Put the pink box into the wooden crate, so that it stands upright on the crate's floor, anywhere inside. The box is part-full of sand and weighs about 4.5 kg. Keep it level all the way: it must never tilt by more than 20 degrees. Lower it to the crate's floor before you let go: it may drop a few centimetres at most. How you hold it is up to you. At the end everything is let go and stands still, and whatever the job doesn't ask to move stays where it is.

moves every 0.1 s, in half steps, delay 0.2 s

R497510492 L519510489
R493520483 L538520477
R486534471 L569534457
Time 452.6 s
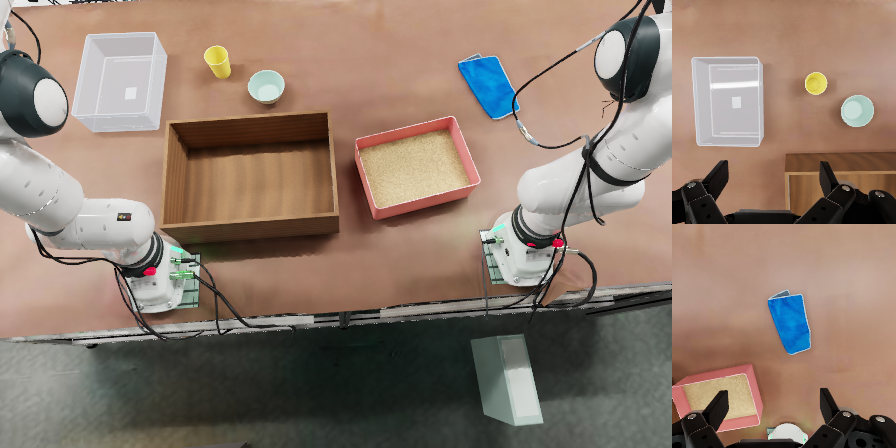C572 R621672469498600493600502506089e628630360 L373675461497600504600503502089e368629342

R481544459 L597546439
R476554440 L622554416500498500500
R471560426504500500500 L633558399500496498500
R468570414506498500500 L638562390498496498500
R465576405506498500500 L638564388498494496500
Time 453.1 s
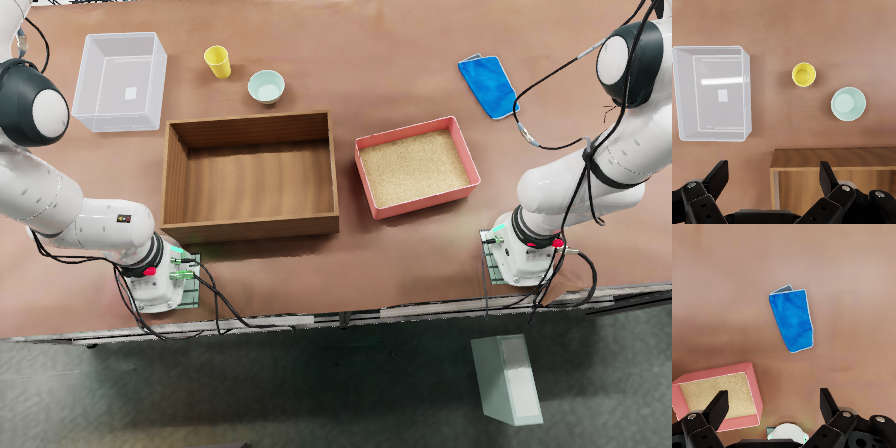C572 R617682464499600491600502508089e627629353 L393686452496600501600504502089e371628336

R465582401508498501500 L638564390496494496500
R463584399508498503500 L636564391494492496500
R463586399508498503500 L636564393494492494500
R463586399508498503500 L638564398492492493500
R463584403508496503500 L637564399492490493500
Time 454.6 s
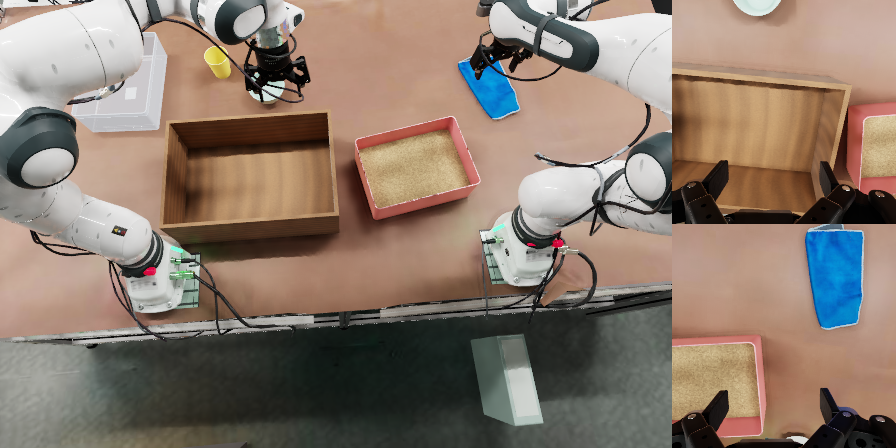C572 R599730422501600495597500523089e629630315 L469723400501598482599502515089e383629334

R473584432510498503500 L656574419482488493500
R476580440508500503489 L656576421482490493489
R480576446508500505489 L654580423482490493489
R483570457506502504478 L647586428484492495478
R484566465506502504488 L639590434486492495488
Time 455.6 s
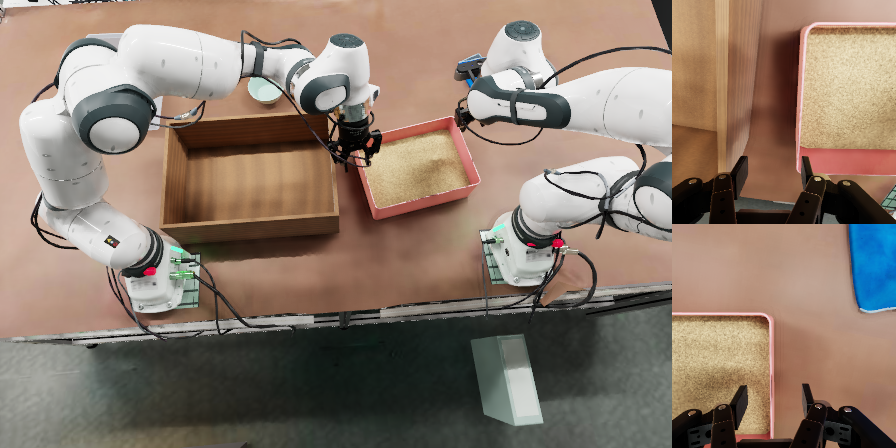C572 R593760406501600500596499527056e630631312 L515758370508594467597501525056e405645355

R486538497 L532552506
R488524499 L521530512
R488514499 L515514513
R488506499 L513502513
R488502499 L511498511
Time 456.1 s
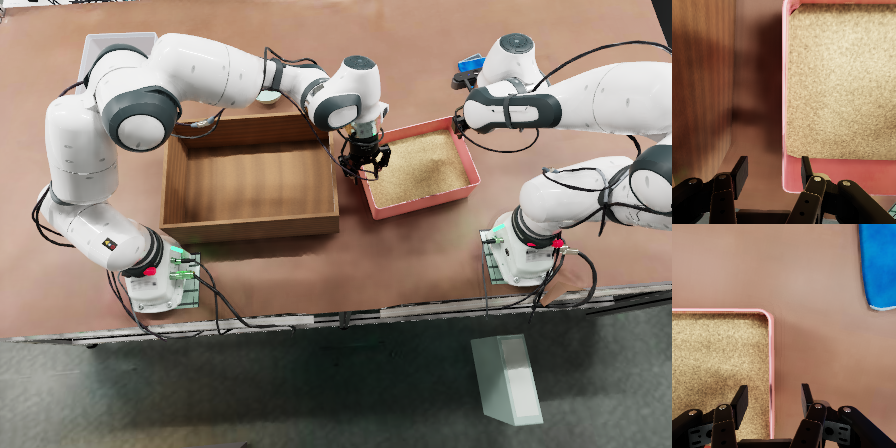C572 R593766405501600500596499527056e629629317 L518767369508594466597501525056e410651358

R488500499 L511498511
R490500499 L509498509
R494502500 L510498507
L508500505
L504502502
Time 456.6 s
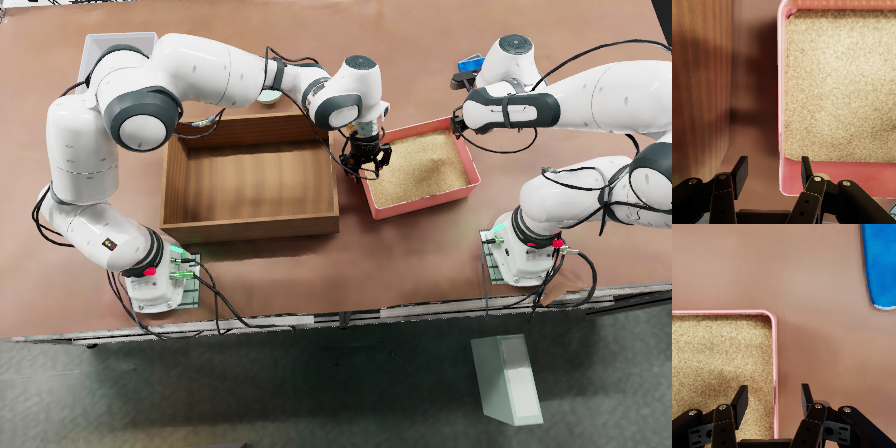C572 R592766405500600500597500526056e629629317 L519766370508594468597501525056e411651358

hold
hold
hold
hold
hold
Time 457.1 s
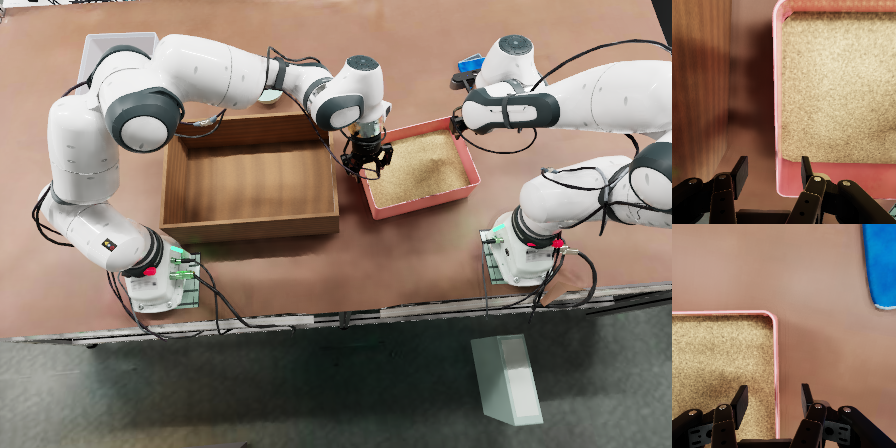C572 R592766405499600500597501525056e629629318 L520766371507595469597501525056e411651358

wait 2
R500516500 L500516498
R500534500 L500534498
R498554498 L500556498
R498564496 L500566496
R498564496 L498566496
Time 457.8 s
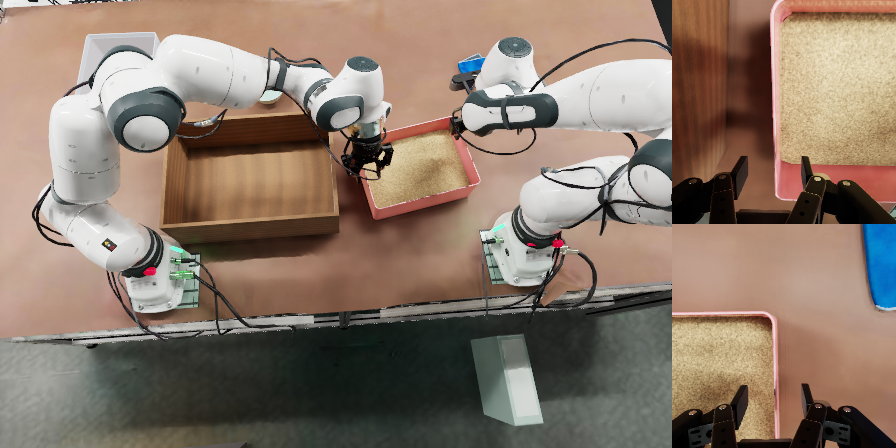C572 R592769405499600501597500525056e627629321 L520769371508595469597500525056e412653359

R496550498 L498550496
R496542500 L498538498
R498532502 L498526500
R498526504 L498522500
R498522504 L498520500
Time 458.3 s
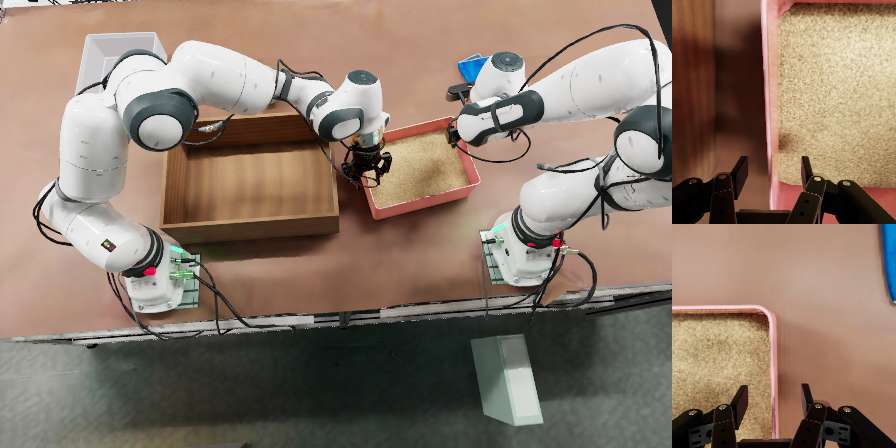C572 R592779404499600500597501526056e624627333 L520780370508594468597501526056e415657361

R500520504 L498520500
R500514504 L498516500
R502514504 L498518500
R502516506 L498518500
R502512506500500498460 L498514500500502500460
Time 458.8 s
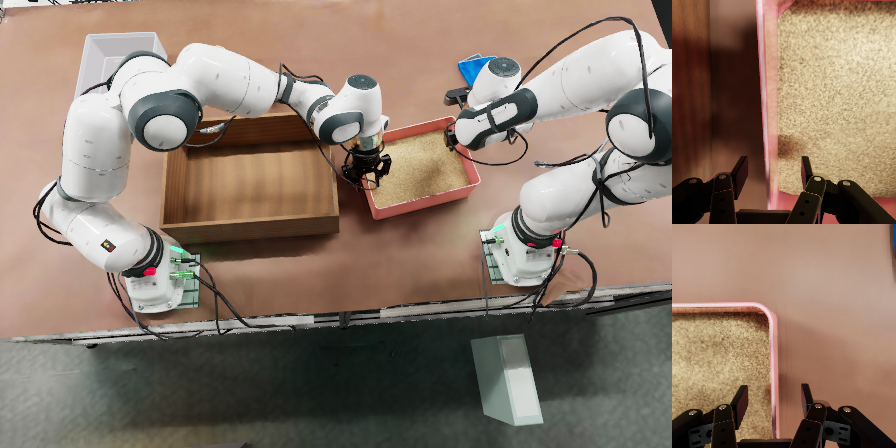C572 R591783404499600500597501525056e622627338 L520783370508595468597501526056e416659362

R502508506500500498460 L498508500500502500460
R504504506500500498460 L498504500500502500460
R503500508500500498460 L500500502500502498461
R505498508500498498474 L500500502500502498477
R505498508500498498484 L500500502500502498484
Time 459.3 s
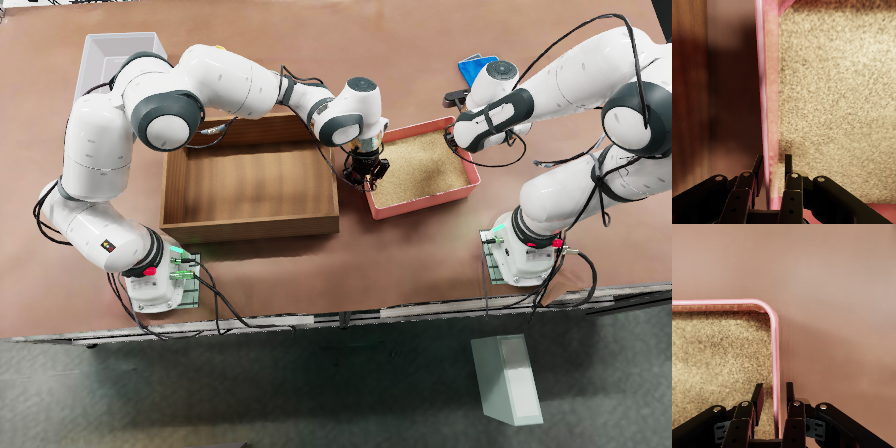C572 R591784404499600500597501525016e621627340 L520784370507594468597501526016e417659362

R501498508500498498493 L500500500500502498495
R499496508500496498495 L500500500500502498495
R499496508500496498495 L500500500500502498495
R499496508500496498495
R499496508
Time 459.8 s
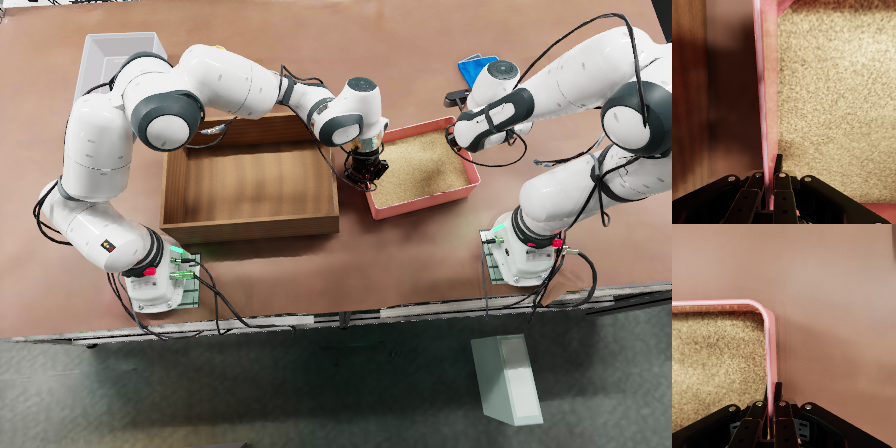C572 R592784404499600500597501524005e621627340 L520784370507595468597501525005e417659362

R499496508
R499496508
R499496508
R499496508
R499496508
R499496508
R499496508
R499496508
R499496508
R499496508
R499496508
R499496508
R499496508
R499496508
R499496508
R499496508
R500492504500498500495 L500494500
R500488500500500500495 L500488500
R500482500 L500482500
R500476500 L500476500
R500476500 L500476500
R500476500 L500476500
R500476500 L500476500
R500476500 L500476500
R500476500 L500476500
R500476500 L500476500
R498476504 L500476500
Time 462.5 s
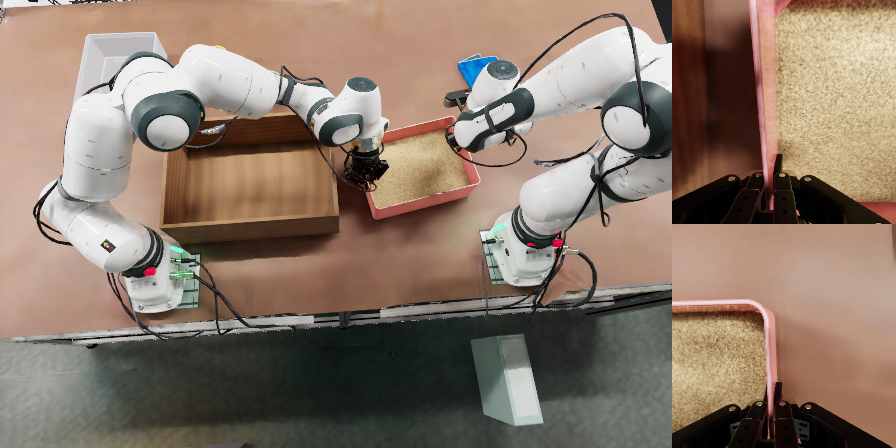C572 R592784404500600499597501524005e621627340 L520784370508595468597500524005e417659362

R495478510 L500476500
R493478514506500502495 L500478500
R493480516508498503495 L500478500
R493480518508498503495 L500478500
R493482518508498503495 L500478498
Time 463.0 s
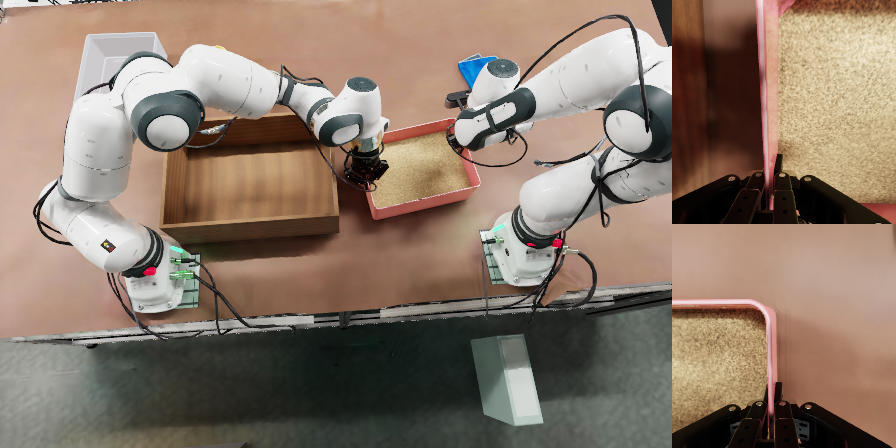C572 R593784402500600497597500524005e622627338 L520784371508595468597500524005e416659362

R493486516506498502495 L500480496
R493490514506498502495 L500484494
R493492512 L501488492
R493496510 L501492492
R495498508 L501494492
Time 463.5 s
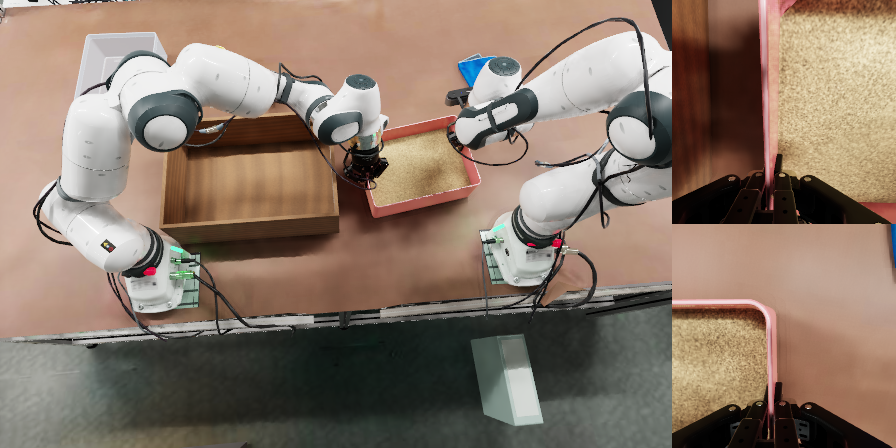C572 R592782403500600499597500524005e623627336 L520782371508595469597500525005e416658362

R498500506 L502496494
R498500506 L502498494
R500500506 L502498494
R500500506 L502498496
R500500506 L502500496
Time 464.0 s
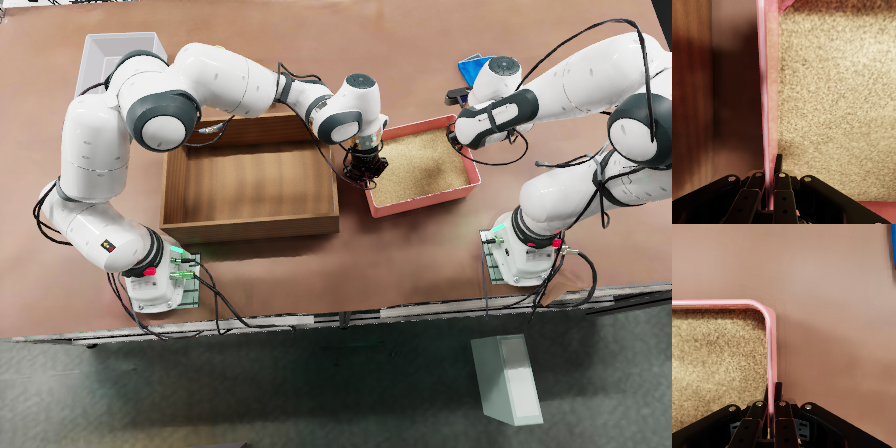C572 R592781403500600499597501524005e623627336 L520781371508595469597500525005e416658361

R500502506
hold
hold
hold
hold
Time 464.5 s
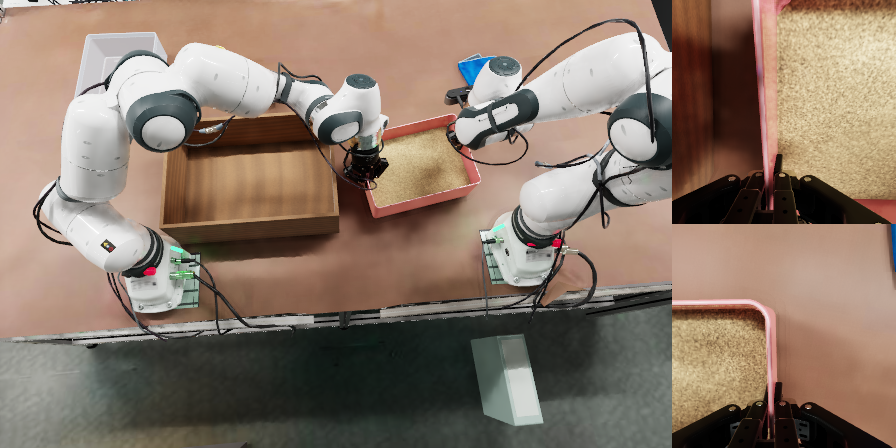C572 R591781404499600500597501525005e623627336 L520781370508595469597500525005e416657361

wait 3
R498488500 L510482503
R496476502 L518464507502500498495
R492454503 L527440512
R488434505500500500495 L535418517504500494495
R483408507 L541394519505498490495
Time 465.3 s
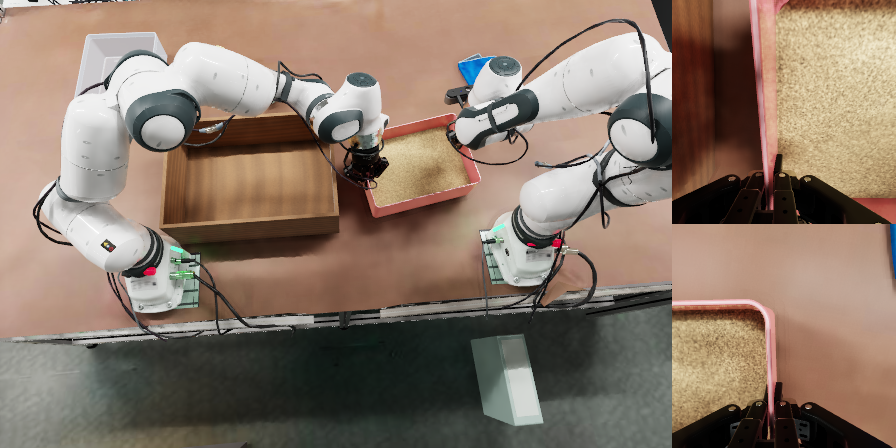C572 R591780404499600500597501525005e624627333 L520779370507594468597501525005e415657361

R479390509502498500494 L546378523507498488495
R477376506 L545366521507498488495
R478370504 L545362521507498486495
R480366503 L545360517505498486495
R480366501 L545360517505496486495
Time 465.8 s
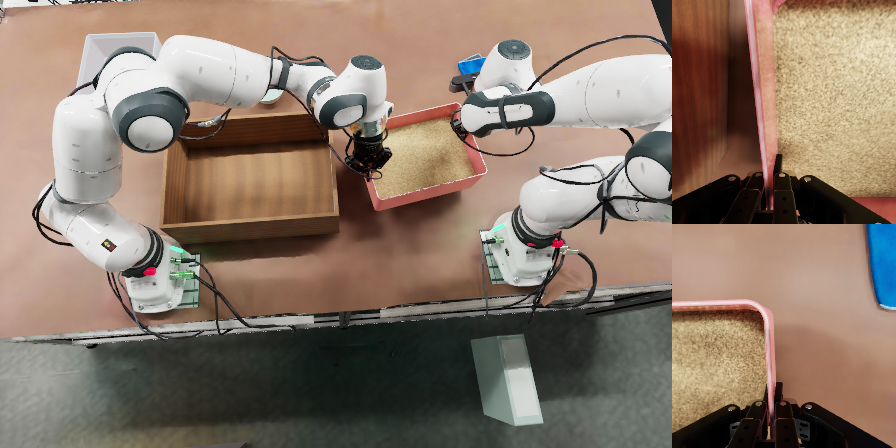C572 R591765406498600501597501525006e629630317 L520763371505595468597503524005e412652358

R476366502 L541364517505496486495
R474368504 L537366521505496484495
R458374503 L518378523505496484495
R442380502 L500388528505496484495
R424396501500502494494 L478408532505498486495
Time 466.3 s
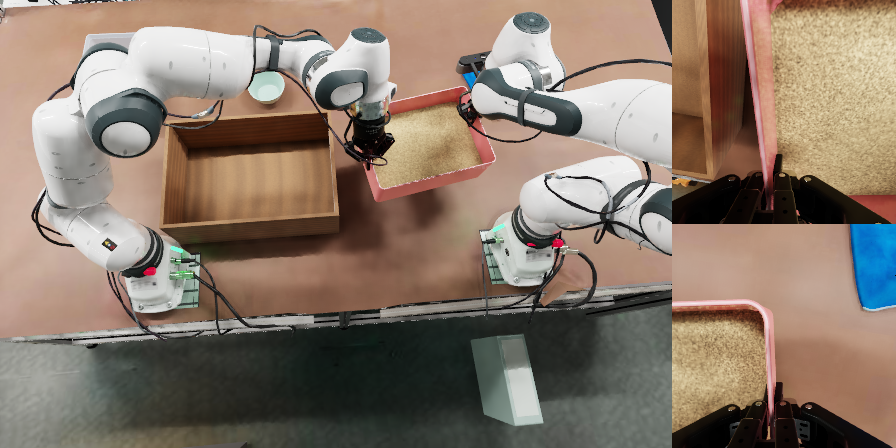C572 R589746404496600501597503526006e634635301 L519743369505595468597503524005e406644352

R408412497500504494494 L457426535505498484495
R418434498498504494494 L467450536505498484495
R412448496498504494494 L457466535505498486495
R406460493496506494495 L451474535507500486495
R410466496494506496495 L455478535507500486495
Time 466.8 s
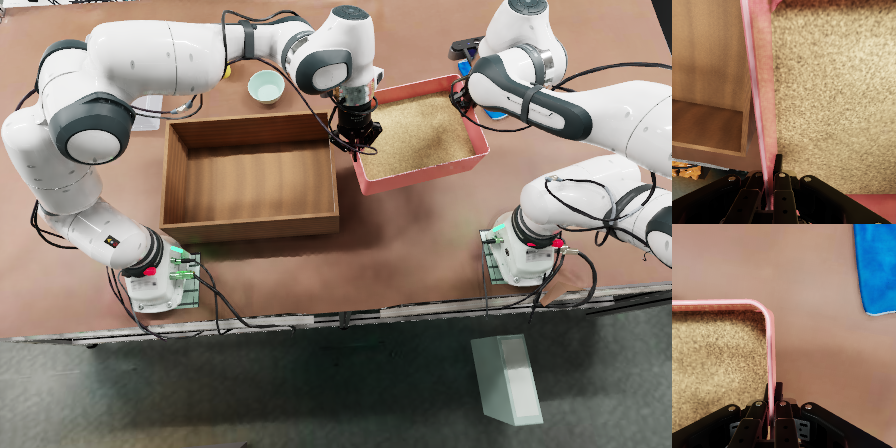C572 R578734403497600504597502525005e636637298 L507731369505594467597503523005e397636345

R400470497492504495495 L443482534507500488495
R394474498492504495494 L435486536507498488495
R386476500492504497494 L425488537507498488495
R401478505492502497494 L439490538507498490495
R397478507492502497495 L433490539509498491495
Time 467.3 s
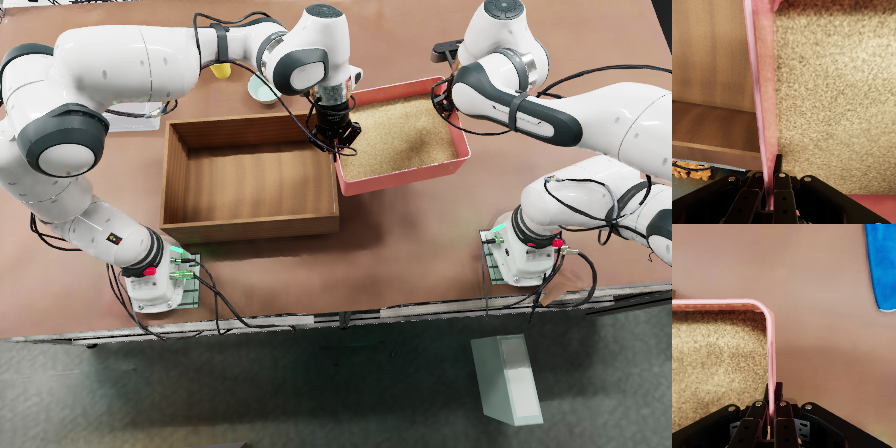C572 R567733399498600504598501522005e634636300 L495731368504594466598503520005e390632338

R395480507494504498494 L427490541509498491495
R389480504494506500494 L417492540509500493495
R399482505494504500494 L427490541509500493495
R397482505492504499494 L421488538509500493495
R395482505492504499495 L417486536506500494495
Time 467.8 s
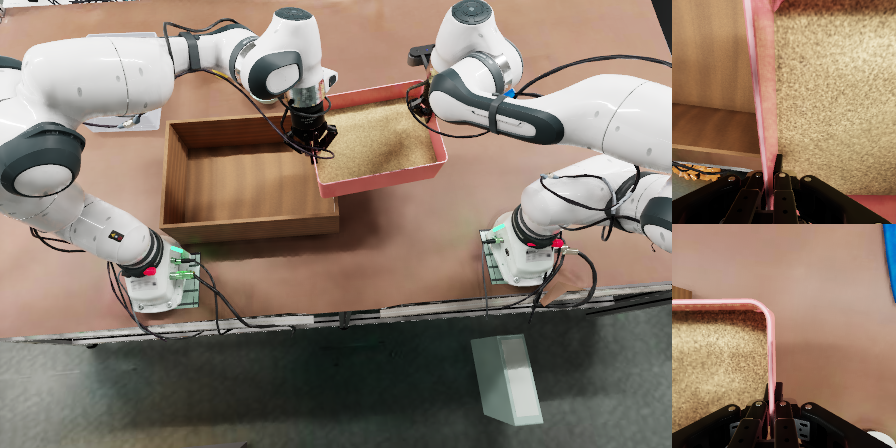C572 R554733397499600504598500519005e630633307 L481732367504594466598502518005e383628328

R389482504492506499495 L407484536506500494495
R401482507492504499495 L419482534506500494495
R399482507492504499495 L415480534506500494495
R399482509494504500495 L412480532506502494495
R393480510494506498495 L403480533506502494495
